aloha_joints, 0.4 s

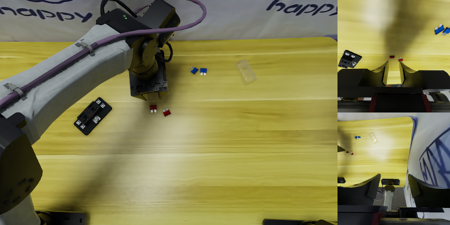R joints -10 86 110 -88 -6 -10, 274 -350 312, 44 2 -90, 2 -100 -1, 87. L joints -34 123 97 -58 1 -41, 327 63 50, 8 -6 -100, 12 -99 7, 33. Camera 143 11 629, 23 2 -97, 3 -100 -1
[-0.588, 2.153, 1.692, -1.009, 0.009, -0.714, 0.38, -0.182, 1.502, 1.914, -1.535, -0.099, -0.172, 1.00]

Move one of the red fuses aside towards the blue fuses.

[-0.597, 2.194, 1.685, -1.017, 0.003, -0.725, 0.38, -0.182, 1.502, 1.914, -1.535, -0.099, -0.172, 1.00]
